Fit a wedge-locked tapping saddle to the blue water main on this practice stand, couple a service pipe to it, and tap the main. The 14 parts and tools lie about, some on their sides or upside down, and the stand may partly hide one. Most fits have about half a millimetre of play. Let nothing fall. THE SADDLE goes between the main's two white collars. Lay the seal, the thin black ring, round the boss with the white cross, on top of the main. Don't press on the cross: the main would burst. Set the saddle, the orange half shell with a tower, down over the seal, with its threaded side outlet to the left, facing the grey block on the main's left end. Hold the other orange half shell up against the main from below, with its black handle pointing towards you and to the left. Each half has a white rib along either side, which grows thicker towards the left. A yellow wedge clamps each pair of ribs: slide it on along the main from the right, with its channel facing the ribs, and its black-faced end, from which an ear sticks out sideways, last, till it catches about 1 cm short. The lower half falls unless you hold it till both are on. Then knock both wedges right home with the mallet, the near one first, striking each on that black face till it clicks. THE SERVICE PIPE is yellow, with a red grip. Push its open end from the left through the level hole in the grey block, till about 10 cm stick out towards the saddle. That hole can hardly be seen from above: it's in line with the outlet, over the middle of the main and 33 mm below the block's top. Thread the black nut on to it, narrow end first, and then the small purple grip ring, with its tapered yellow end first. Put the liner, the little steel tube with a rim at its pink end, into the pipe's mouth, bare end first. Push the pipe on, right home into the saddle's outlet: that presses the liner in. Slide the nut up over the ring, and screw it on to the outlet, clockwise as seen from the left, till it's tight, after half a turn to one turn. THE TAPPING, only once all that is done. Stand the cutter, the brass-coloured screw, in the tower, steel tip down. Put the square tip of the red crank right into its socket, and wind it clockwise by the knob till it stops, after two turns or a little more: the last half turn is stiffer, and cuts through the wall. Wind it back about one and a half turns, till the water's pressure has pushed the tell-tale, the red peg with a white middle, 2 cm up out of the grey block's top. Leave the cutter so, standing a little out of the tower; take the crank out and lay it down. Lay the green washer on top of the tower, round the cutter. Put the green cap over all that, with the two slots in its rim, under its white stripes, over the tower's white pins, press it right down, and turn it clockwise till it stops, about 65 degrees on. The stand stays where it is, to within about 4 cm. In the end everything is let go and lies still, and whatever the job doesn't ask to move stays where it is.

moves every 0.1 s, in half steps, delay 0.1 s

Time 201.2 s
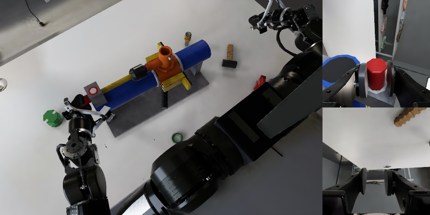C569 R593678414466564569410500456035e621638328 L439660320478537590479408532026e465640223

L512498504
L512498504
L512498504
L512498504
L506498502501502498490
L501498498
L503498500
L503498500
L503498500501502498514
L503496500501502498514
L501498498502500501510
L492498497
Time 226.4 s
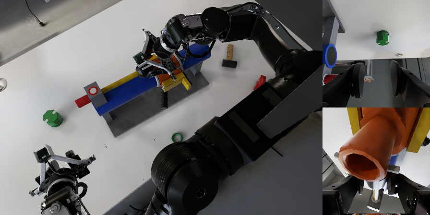C569 R487662346442582501548535420043e563627362 L433661275463571560414500448038e483633203

R505510484545496530490
R503510485545496530490e526568462
R500502493543498529490e528572456
R498496499540502530490
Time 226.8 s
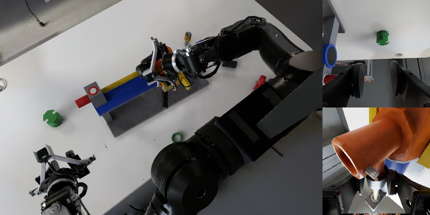C569 R487661347424558530534575443043e568636358 L433661275463571560414500448038e483633203

R501500496523500517490
R500502493505498506490e507518488
R499500494e503510492
R498498496
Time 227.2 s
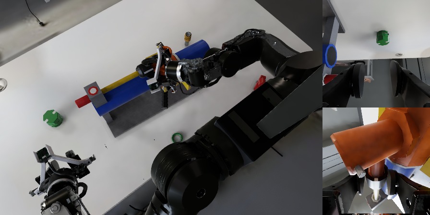C569 R486660347420549535529583451043e571641354 L433661275463571560414500448038e483633203

R498498496
R498496496
R498498496
R498498496
R500498497
R500498497
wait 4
R500498497500500500514
R500498497500500500514
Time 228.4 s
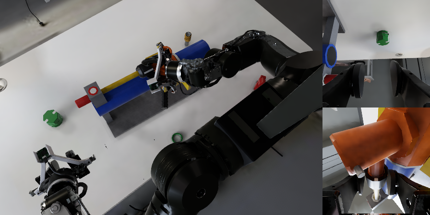C569 R486660347419548535528583451046e571642353 L433661275463571560414500448038e483633203

R499502502498502499510
R503506510
R504504508
R504504505
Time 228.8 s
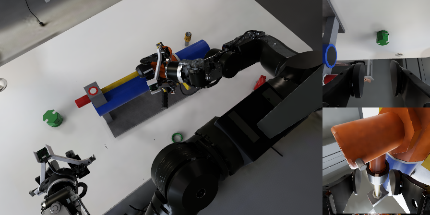C569 R486659346419547534528583451056e571642353 L433661275463571560414500448038e483633203

R502504504
R494494511492502494512
R488484516480504490512
R489482519469504485507
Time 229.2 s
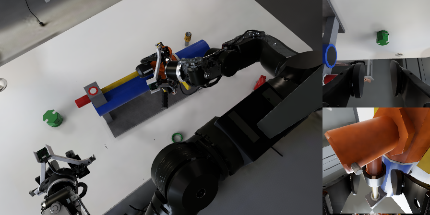C569 R486661347422555531532576443067e569641354 L433661275463571560414500448038e483633203

R492488514461502476500e474474515
R495494514454502471500e471468519
R491494508450502470500
R494496508451502469500
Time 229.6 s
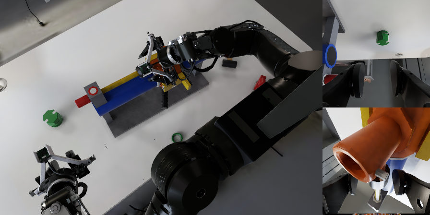C569 R486662347438578508545544422067e564635358 L433661275463571560414500448038e483633203

R496496505453502470500
R500496500457502474493e476446522
R500494497461500476493e479444522
R501494498476496485465
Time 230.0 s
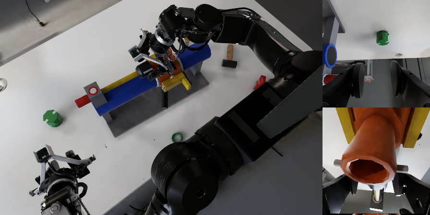C569 R487663345455587479550505414061e560629361 L433661275463571560414500448038e483633203

R502492497491496496469
R506498485510494507482
R507498488523494517487e526492509
R506500482533494527487e532500507
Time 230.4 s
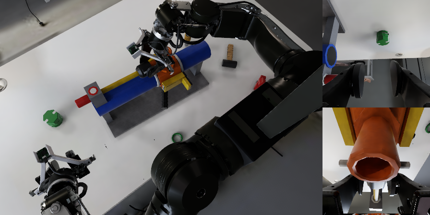C569 R487663345452586483551511414044e560626362 L433661275463571560414500448038e483633203

R509502482540494527487
R507506483546494529490
R506508482546494532490
R504508481545494530490
